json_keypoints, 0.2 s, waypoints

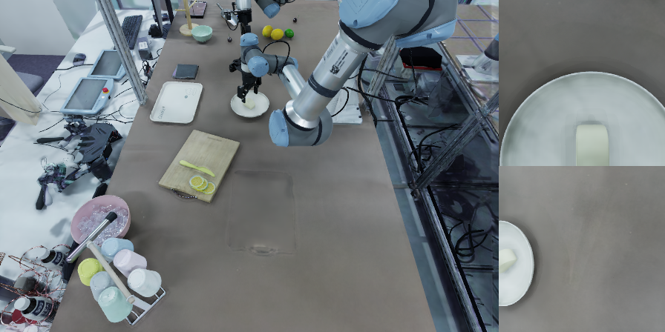R 449 -267 174, -9 34 -93, 23 -90 -36, 87. L 424 14 62, 0 0 -100, -65 -76 0, 88. Camera 380 1120 1014, 3 -58 -81, -100 -4 0
{"right": {"points": [459.5, -307.8, 286.0, 436.1, -218.0, 192.9, 461.3, -315.2, 154.7]}, "left": {"points": [424.4, 14.6, 181.7, 389.6, -26.6, 61.8, 459.1, 55.5, 61.6]}}

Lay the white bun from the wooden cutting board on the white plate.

{"right": {"points": [459.6, -307.8, 286.0, 436.3, -217.8, 193.0, 461.6, -315.3, 154.7]}, "left": {"points": [420.8, 18.9, 206.5, 386.0, -22.3, 86.6, 455.5, 59.8, 86.4]}}
